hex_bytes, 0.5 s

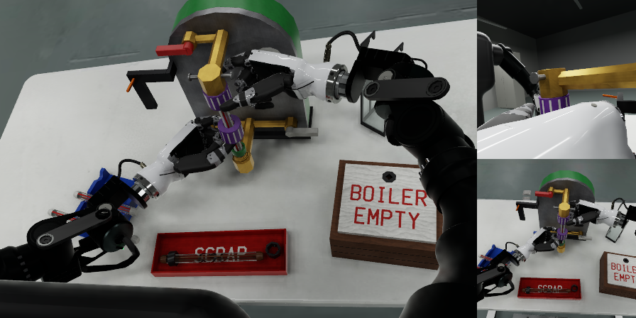R -140 489 456, -90 -27 -33, -37 11 92, 52, tips -42 116 190, -42 184 204, -49 122 152, -69 128 142, -89 134 133. L -140 594 454, 96 -29 1, -1 2 100, 14, tips 37 103 197, 40 153 209, 44 111 154, 66 116 149, 87 119 142. Camera 714, -18 81 56, 98 22 0

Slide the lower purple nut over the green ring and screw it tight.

7C47AA70B72971482C625800800800800800800800800800800800800800800800800800800800800800FFF800800800800800800800800800800800800800800800
